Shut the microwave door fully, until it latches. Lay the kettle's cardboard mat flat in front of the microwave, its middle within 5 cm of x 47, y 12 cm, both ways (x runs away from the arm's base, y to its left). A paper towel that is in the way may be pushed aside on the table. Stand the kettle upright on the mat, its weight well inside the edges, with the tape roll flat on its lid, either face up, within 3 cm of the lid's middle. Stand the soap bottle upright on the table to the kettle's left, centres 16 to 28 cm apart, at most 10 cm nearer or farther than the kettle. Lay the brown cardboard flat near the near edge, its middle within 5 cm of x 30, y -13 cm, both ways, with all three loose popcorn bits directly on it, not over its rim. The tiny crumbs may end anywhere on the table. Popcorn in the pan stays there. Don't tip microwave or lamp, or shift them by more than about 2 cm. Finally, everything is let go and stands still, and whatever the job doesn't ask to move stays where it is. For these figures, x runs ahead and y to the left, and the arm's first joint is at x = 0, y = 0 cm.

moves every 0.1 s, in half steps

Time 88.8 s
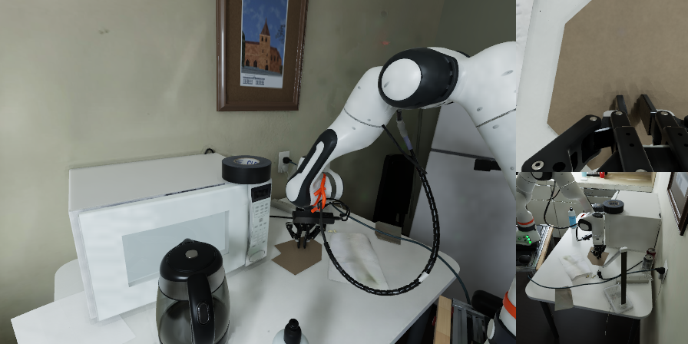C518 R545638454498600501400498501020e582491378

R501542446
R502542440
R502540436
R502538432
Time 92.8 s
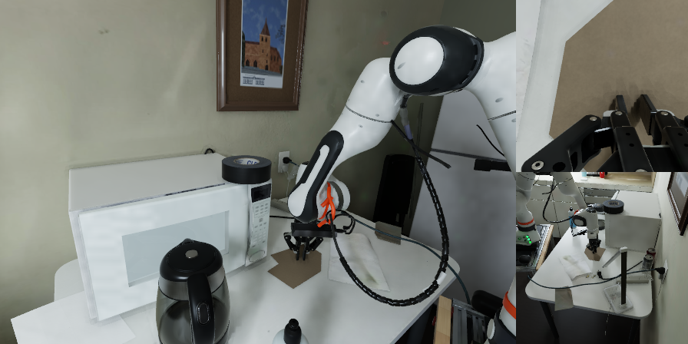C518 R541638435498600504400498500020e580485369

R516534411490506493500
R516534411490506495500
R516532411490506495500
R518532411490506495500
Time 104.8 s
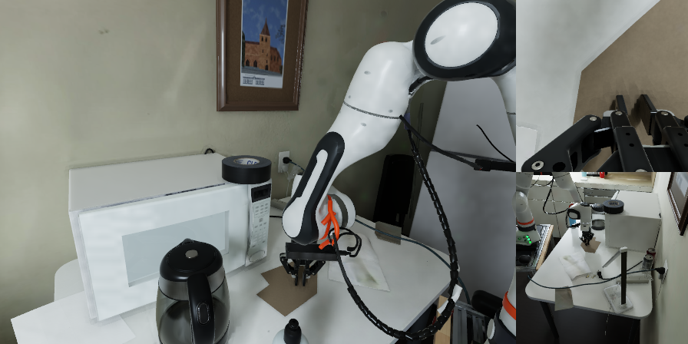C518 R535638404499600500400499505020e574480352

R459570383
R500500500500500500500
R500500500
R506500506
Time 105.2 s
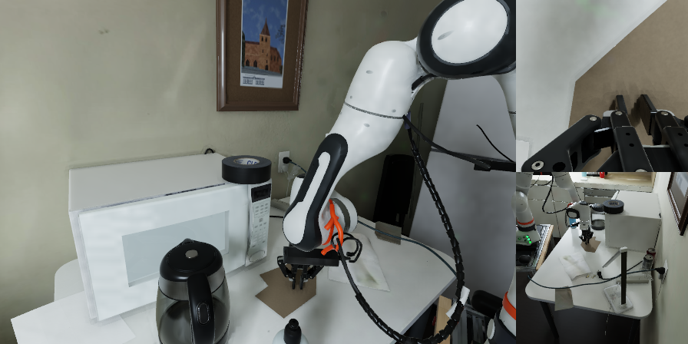C518 R533638401498600501400498505020e574479351

R506500506
R505490508500510498500
R505478508500518498500
R503470518500532498510
R498462528500542500510
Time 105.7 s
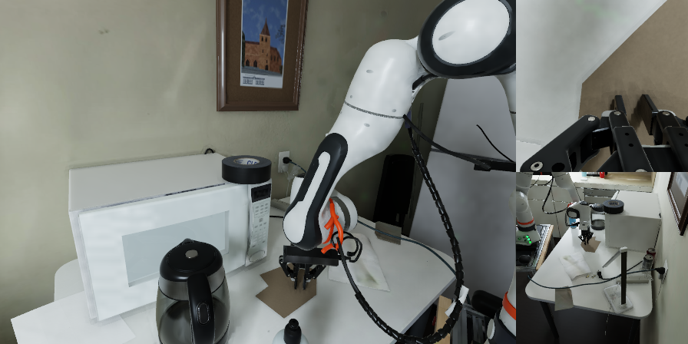C518 R535637401501600500401501513026e573479350

R489464543502548502514
R484468557502550504507
R484474565502550504511
R484480567502546502506
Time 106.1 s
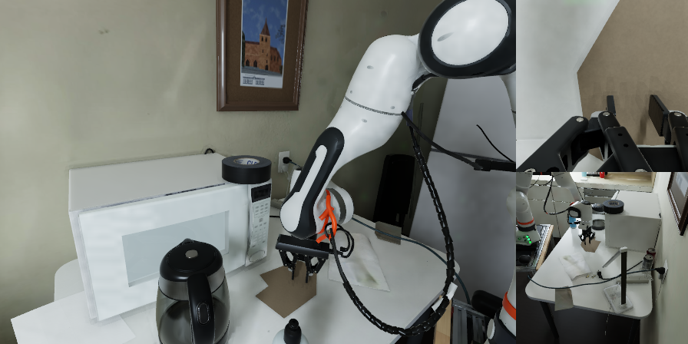C518 R536634407501600499406501535040e573479349

R484488559502536502500
R485500551504530500500
R485508545504526500500
R487510539504520500500
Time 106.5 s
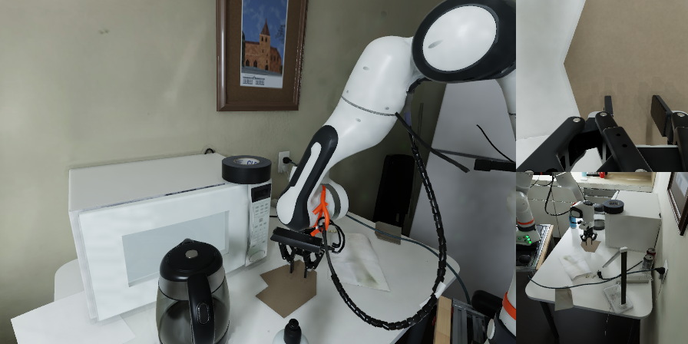C518 R535634411501600498412502547042e572480350

R488512535504514500500
R488512531504510500500
R488514529504506502500
R486514527504506502500
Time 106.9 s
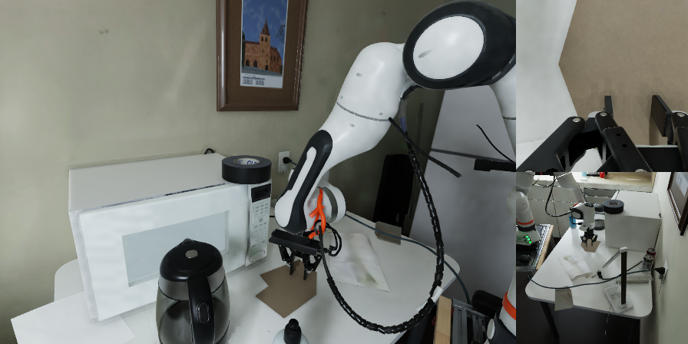C518 R536637412502600498414503550042e570482351

R486514527504504502500
R484508525504504504500
R482504525504504504500
R482502525504504504500
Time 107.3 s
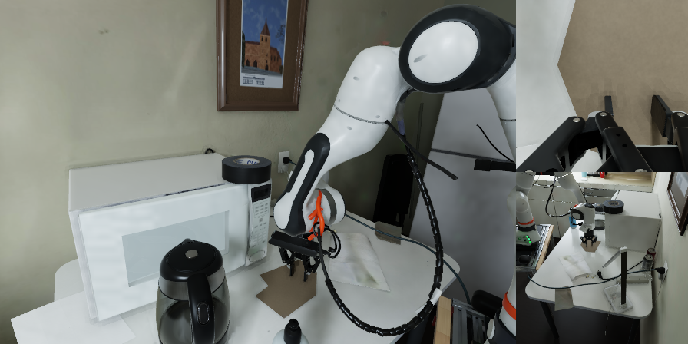C518 R536638412502600498414503551042e569483351

R482502525504502504500
R482502525504502504500
R482502525504502504500
R486502523504502502500
R491502519
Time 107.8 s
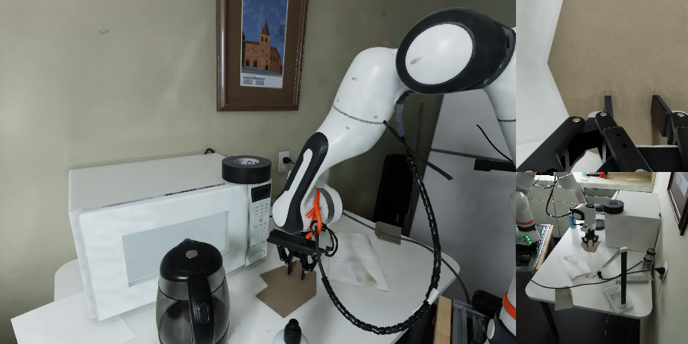C518 R534638414501600498414502552042e569483353

R497502512
R500502504
hold
hold
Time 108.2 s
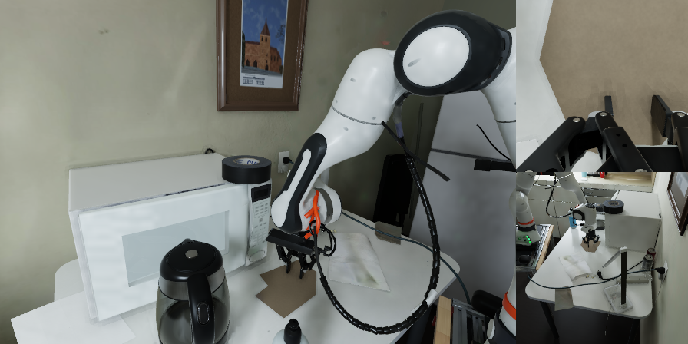C518 R533638415500600499414501552042e569484353

hold
R504506502
R504514504
R506524502
R506530502
R506528498
R505526492
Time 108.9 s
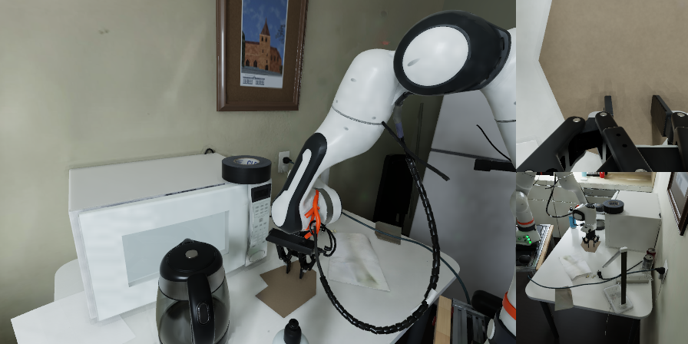C518 R533638415500600499415500552042e569484354

R505522488
R505520482
R505518478
R506516474
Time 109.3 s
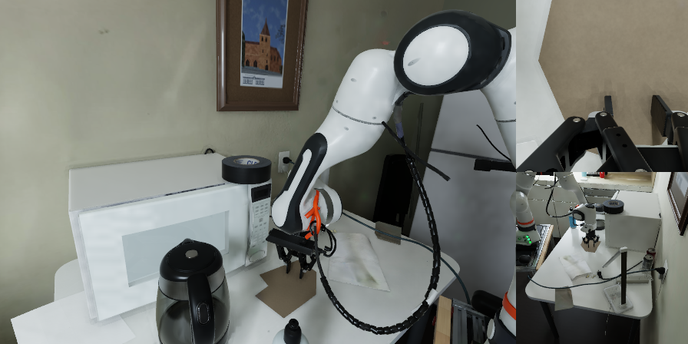C518 R533638415500600500415500552042e569484354

R506514468
R506514464
R505512458
R505512454
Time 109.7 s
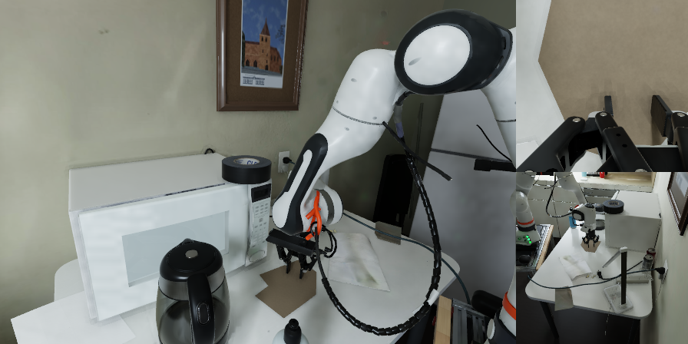C518 R533638415499600501415499552042e569484353

R505512450
R506512444
R506512440
R506512436
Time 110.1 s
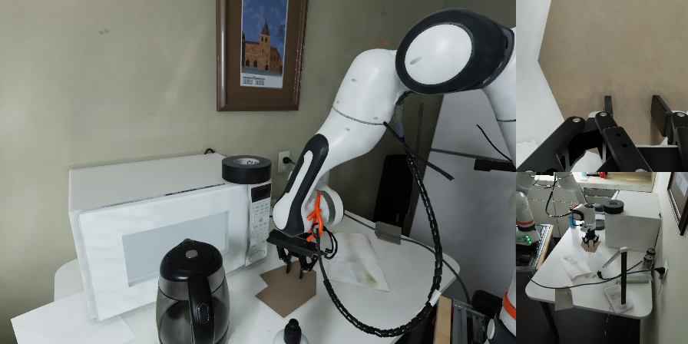C518 R533638415499600502414498552042e569484353

R504512430
R507512428494500496500
R507514426494500496500
R509516424494500496500
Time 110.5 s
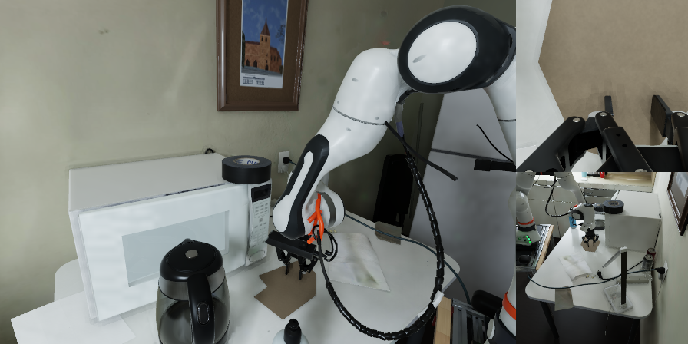C518 R532638414499600503414497552042e569483352

R509514424492500495500
R509514422492500495500
R509516420492502495500
R509518418492502495500
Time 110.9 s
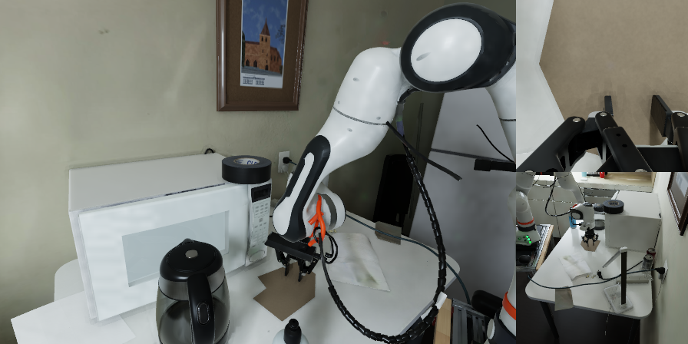C518 R532638412498600504414497551042e569483351

R509516418490502495500
R509516418490500495500
R509516416490500495500
R511518417490502495500
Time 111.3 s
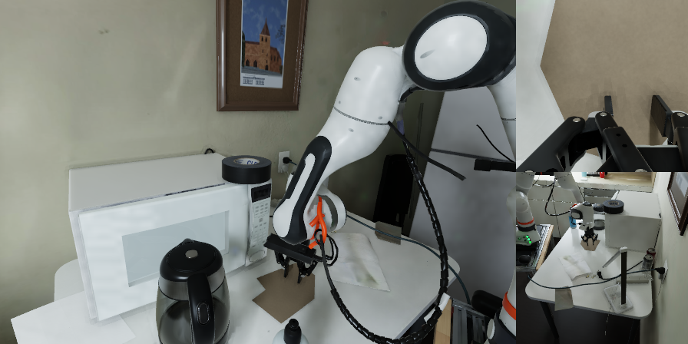C518 R531638410498600504414496551042e569482350

R511516417490502495500
R512518415490502493500e498494476
R512520411490502493500
R512520411490500493500
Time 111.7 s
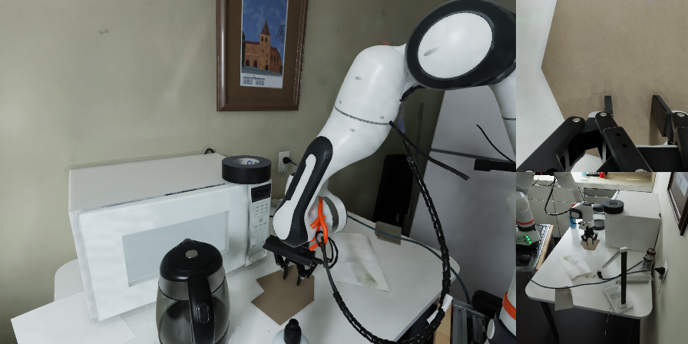C518 R530638408498600505414496552042e569482349

R514520413490500493500
R513520415490500493500
R515520415490500493500
R515522415488500493500
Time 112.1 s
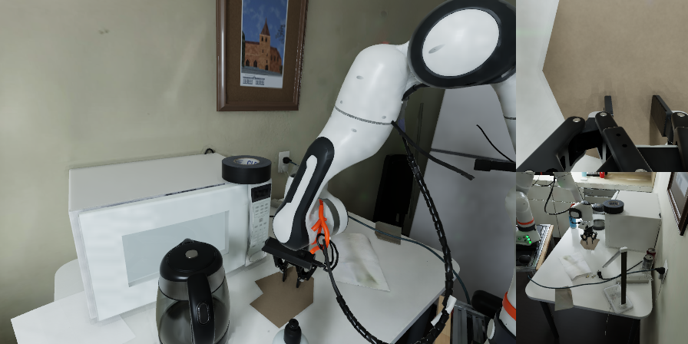C518 R529638405498600505414495551042e569482348

R515520415488502493500
R515522415488502493500
R516520413490502493500
R516518413490500493500
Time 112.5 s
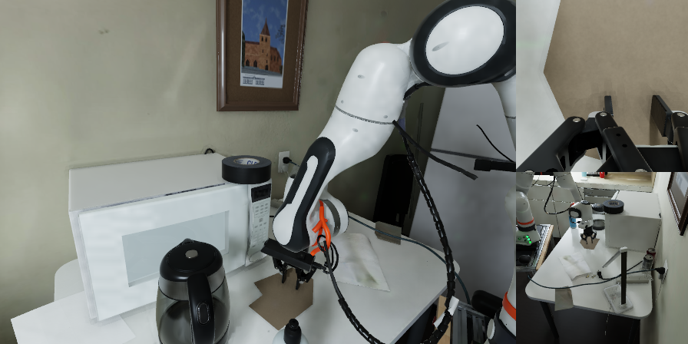C518 R528638403497600505414495551042e569481347

R516516413490500493500
R518512413490500493500
R517512415490502493500
R519516417491502491500
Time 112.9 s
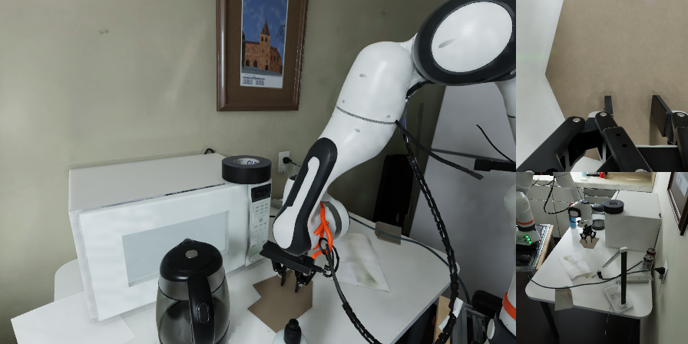C518 R527638401497600505414495551042e569481346

R519516415489502491500e498494472
R520520413491502491500
R519520415491500491500
R521516419490500493500
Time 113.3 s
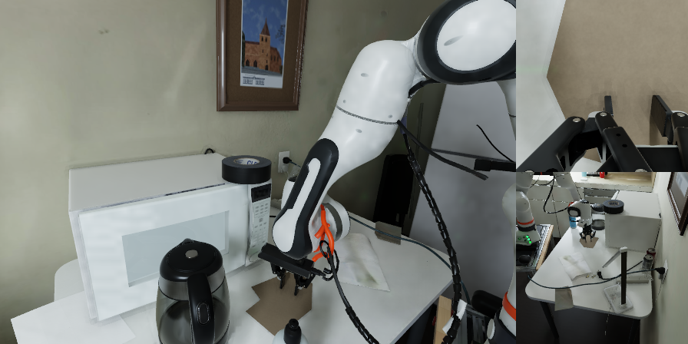C518 R527638398497600504414495551042e569481345

R521520419490502493500
R521520419490502493500
R521520419491502491500
R521520417491502491500
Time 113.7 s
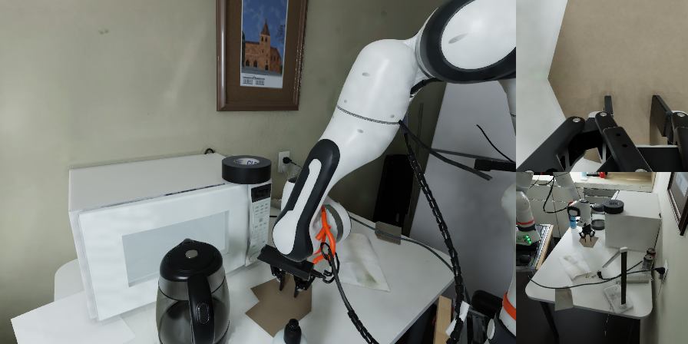C518 R526638396497600504414495551042e569481344

R521518417491502491500
R521518417491502491500
R523514417491500491500
R523518415491500491500e500494472
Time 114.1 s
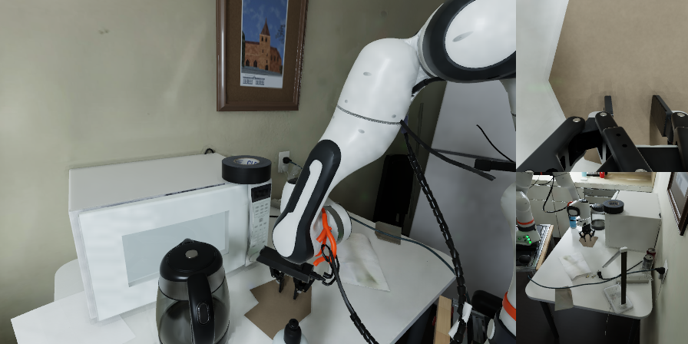C518 R525638394497600504414495551042e569480343

R522518411491500491500
R522518413491500491500
R523514415491502491500e502492472
R524516413491502491500
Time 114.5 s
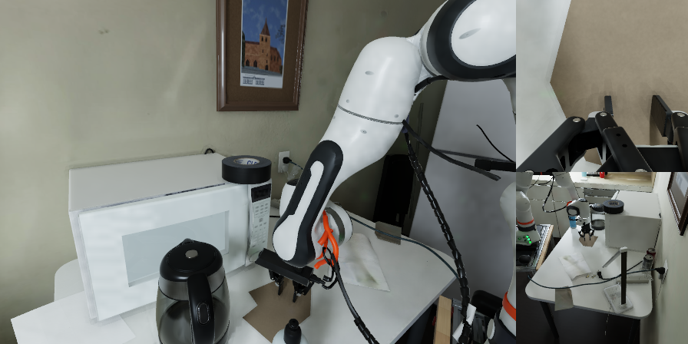C518 R524638391497600504414495552042e569480342

R524520413491500491500
R525520419491500491500
R525522421491500491500
R525518421491500491500
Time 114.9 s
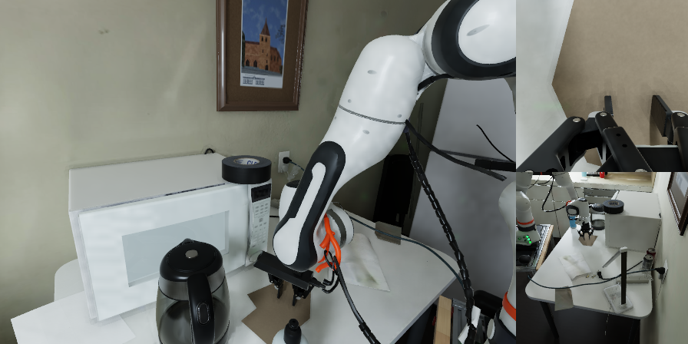C518 R524638389497600504414495551042e569480340

R525520419491502491500
R523522417491502491500
R523518417491502491500
R523520415491500491500e496498472
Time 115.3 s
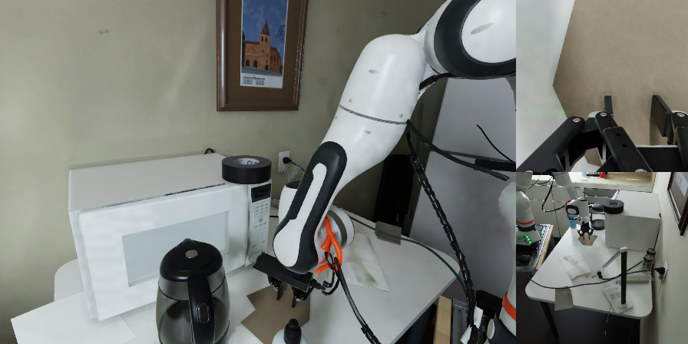C518 R523638387497600504414495552042e569480340

R522522413491500491500
R522526413491500491500
R523526417491500491500
R525526419491502491500
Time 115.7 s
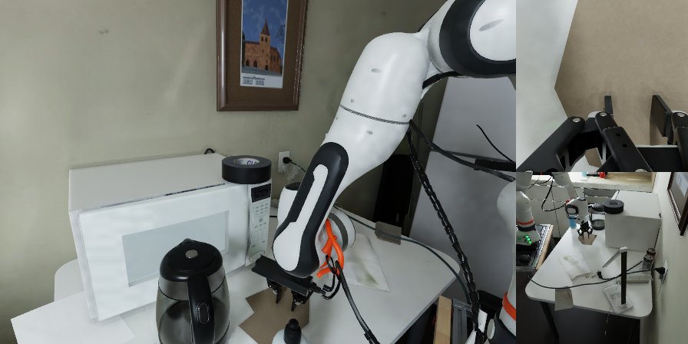C518 R522638384496600504414495551042e569479338

R523528419493502492500
R523524417493502490500
R522526411493500490500e490502469
R522526409493500490500
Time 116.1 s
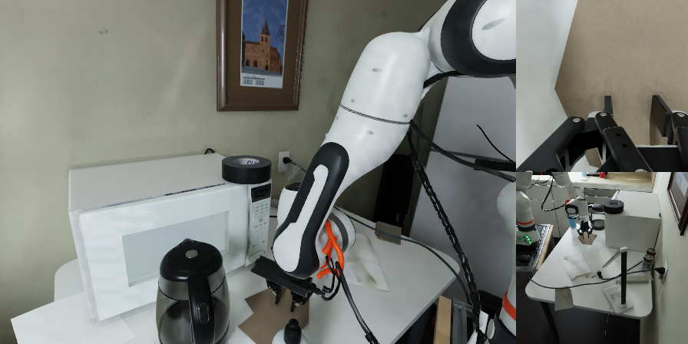C518 R522638384496600504415495552042e569479338

R522526405491500489500e490502467
R520528403493500490500
R524530403491500489500e488504467
R526532405491498489500
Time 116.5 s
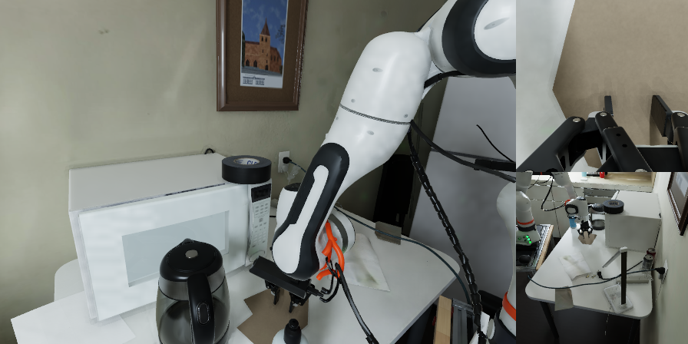C518 R521638383495600504415494552042e568479338

R530534406491498487500e490504469
R530536406491498487500
R500500500500500500500
R500500500
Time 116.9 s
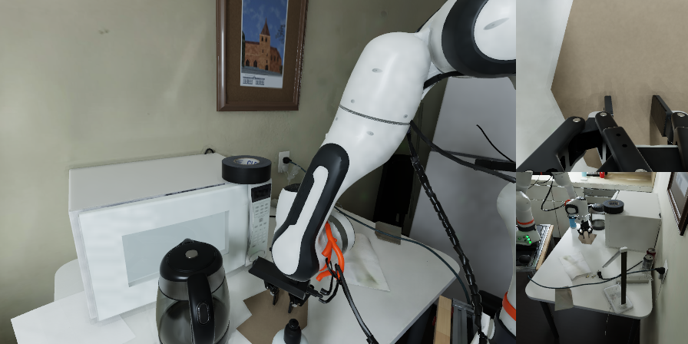C518 R520638383495600505415493552042e568480338

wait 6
R502506502496500496500
R502516500494500494500
R502524500491500489500
R504528498491500487500
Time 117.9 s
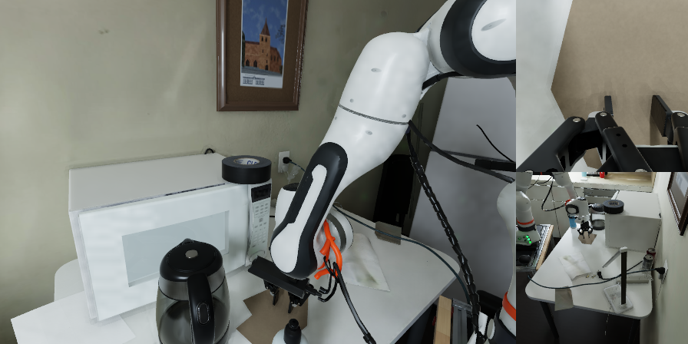C518 R520638383496600503415495553042e568480338

R508530495493500490500
R511528491495502492500
R513526487497502492500
R517526483497504492500
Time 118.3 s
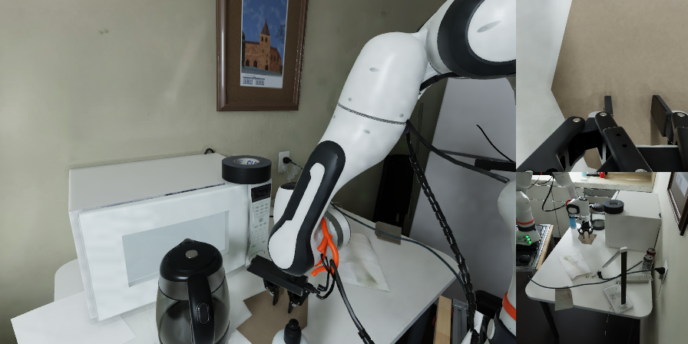C518 R520638383497600501416497553043e568480339

R519526481497504492500
R523526477497504492500
R526526474497504492500
R528526470497504492500
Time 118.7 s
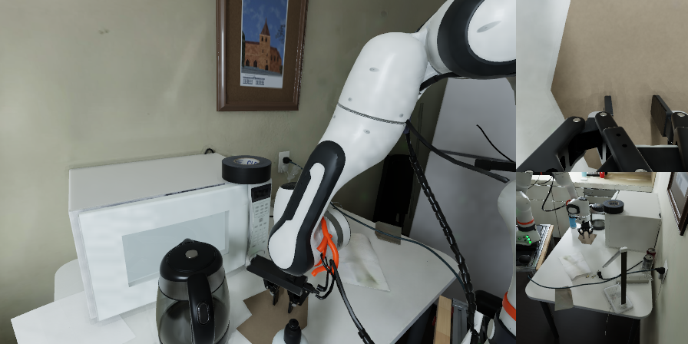C518 R520638383497600501416497554043e568480339

R532526466497506492500
R534526462497506492500
R539526460497506492500
R541524457497506492500
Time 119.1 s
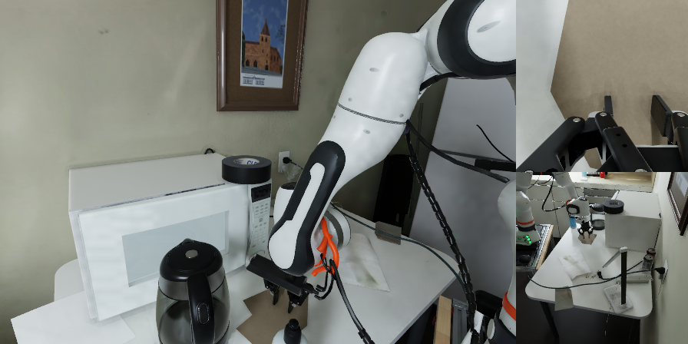C518 R520638383497600501417496556043e568480339

R543524453497506492500
R547522449497506492500
R550520445497506492500
R552518441495504490500
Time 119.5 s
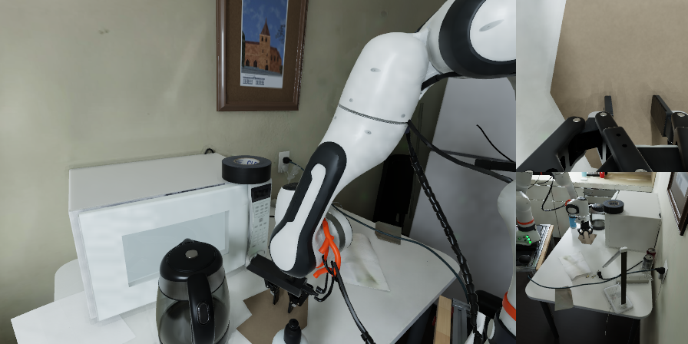C518 R520638383496600503419495558042e568480338

R556518437495504490500
R558518436493504490500
R560520434493506490500
R562520434491508489500
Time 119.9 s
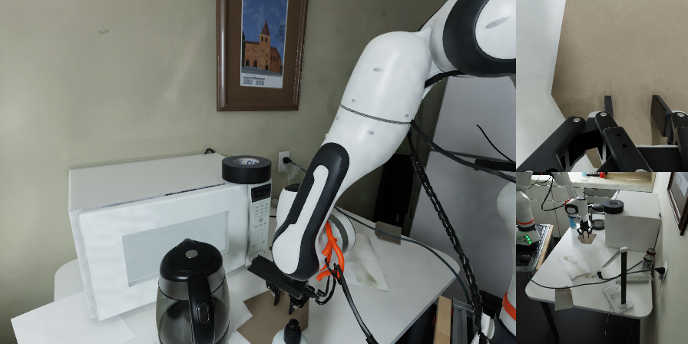C518 R521638382495600504420494559042e569479338

R562520432491510489500
R562520432491512489500
R565520430491514487500
R565520430491514487500
